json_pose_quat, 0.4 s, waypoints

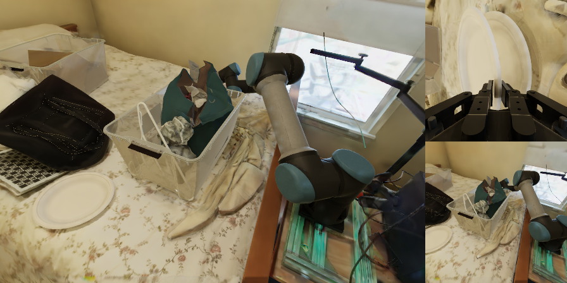R 789 -491 101, 76 17 -63, -58 -27 -77, 10. Camera 217 562 715, 29 -70 -65, -90 -44 8
{"arm": {"position": [0.789, -0.491, 0.101], "rotation": [0.319, -0.742, 0.514, -0.290], "gripper": 0.010}}

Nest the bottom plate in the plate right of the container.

{"arm": {"position": [0.789, -0.492, 0.091], "rotation": [0.318, -0.740, 0.516, -0.291], "gripper": 0.000}}
